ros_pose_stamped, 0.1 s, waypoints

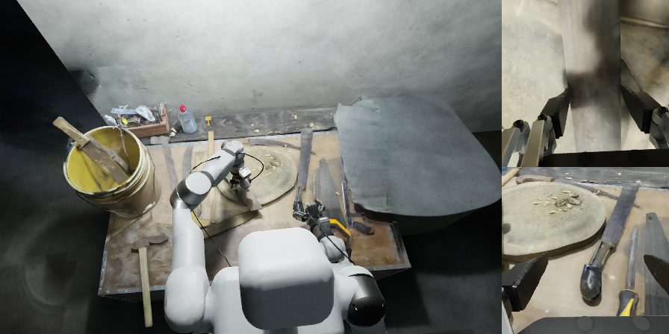R 432 -217 157, 83 10 -55, 14 -99 3, 100. L 559 61 73, -11 -6 -99, -50 87 1, 56. Camera -45 55 1454, 46 -3 -88, -9 -100 -1
right_pose: {position: {x: 0.4325, y: -0.2173, z: 0.1572}, orientation: {x: -0.877, y: -0.067, z: -0.475, w: 0.021}}
right_gripper: {position: 0.1004}
left_pose: {position: {x: 0.5590, y: 0.0609, z: 0.0734}, orientation: {x: 0.259, y: -0.964, z: 0.013, w: 0.062}}
left_gripper: {position: 0.0557}

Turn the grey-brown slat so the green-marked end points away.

left_pose: {position: {x: 0.5615, y: 0.0611, z: 0.0670}, orientation: {x: 0.195, y: -0.979, z: 0.011, w: 0.058}}
left_gripper: {position: 0.0382}
